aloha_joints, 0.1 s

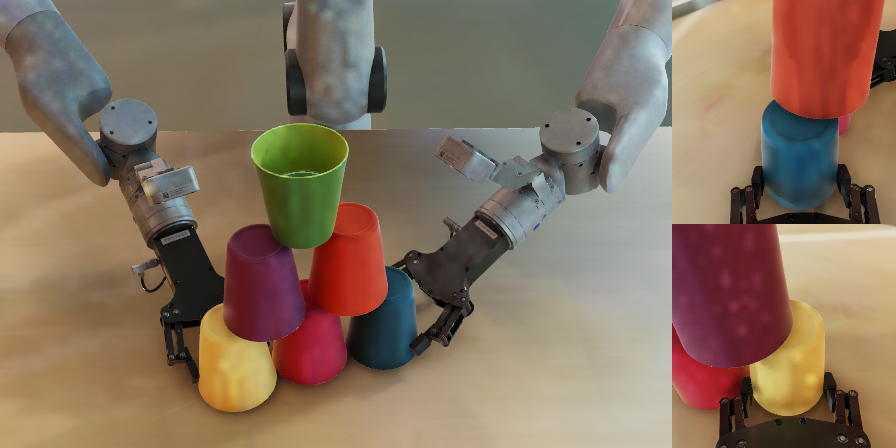R joints 45 51 -86 -91 67 -5 -16, 535 -124 20, 79 44 -43, 49 -87 0, 66. L joints -39 44 71 -82 -49 3 -17, 498 52 21, 50 -75 -43, -83 -56 0, 66. Camera 985 -29 556, -77 2 -64, 3 100 0
[-0.684, 0.760, 1.237, -1.438, -0.853, 0.045, -0.300, 0.94, 0.793, 0.882, -1.499, -1.592, 1.177, -0.084, -0.276, 0.94]

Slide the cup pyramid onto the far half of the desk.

[-0.741, 0.709, 1.241, -1.314, -0.842, 0.024, -0.426, 0.78, 0.783, 0.847, -1.491, -1.610, 1.194, -0.073, -0.357, 0.78]
